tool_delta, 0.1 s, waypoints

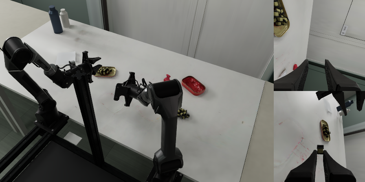R -67 819 812, -50 46 73, 16 -78 60, 12. L -192 752 917, 62 17 77, -5 -97 25, 33. Camera 925, 0 72 69, 100 0 0

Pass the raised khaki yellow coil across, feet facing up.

R468540457474510474494 L420480490507468504501
